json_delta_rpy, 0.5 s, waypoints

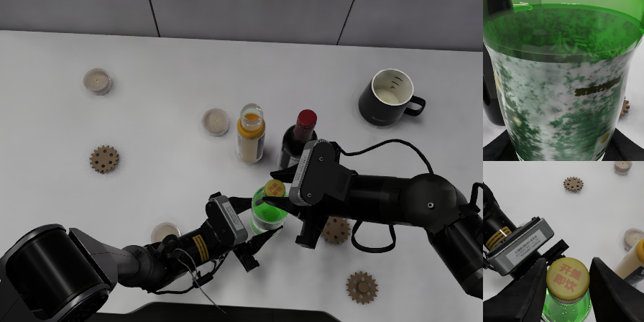R 279 -38 253, 20 77 -61, 97 -25 1, 30. L 279 -33 84, 51 -81 -30, -85 -53 0, 53. Camera 96 -1 865, 34 2 -94, 7 -100 0

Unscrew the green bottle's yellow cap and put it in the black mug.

{"right": {"position": {"x": -0.9, "y": 2.5, "z": 25.1}, "rotation": {"roll": 1.2, "pitch": 0.1, "yaw": 9.5}, "grip": 0.00}, "left": {"position": {"x": -0.6, "y": 1.0, "z": 0.0}, "rotation": {"roll": 0.0, "pitch": 0.0, "yaw": -2.3}, "grip": 0.12}}
